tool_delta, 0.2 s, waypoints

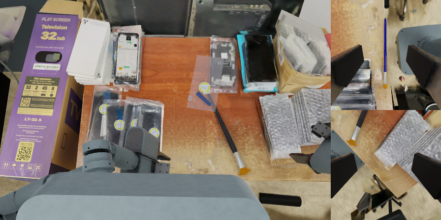R 353 772 152, -19 97 17, 67 0 74, 88. L -8 850 88, 38 92 -5, -12 0 -99, 71. Camera 927, 0 95 30, 100 0 0

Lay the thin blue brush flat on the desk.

R499500500499500500501 L492501507500500500460
